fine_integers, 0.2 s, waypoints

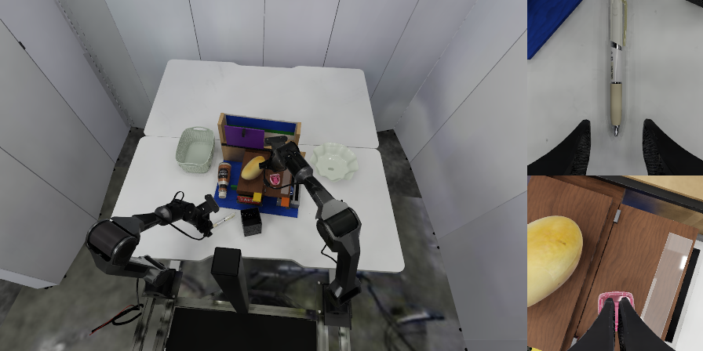R 409 -61 214, 38 12 -92, 28 -96 -1, 0. L 212 184 65, 17 -20 -96, -76 -65 0, 35. Camera -158 -44 1065, 52 3 -85, 9 -100 3
40889,-6072,21386,-29788,-4286,-6201,0,21170,18382,6485,27346,-12596,3689,3500

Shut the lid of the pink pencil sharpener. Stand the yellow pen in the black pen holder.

40795,-6036,20771,-29883,-4317,-5977,0,21225,18216,5867,27344,-12607,3685,3483
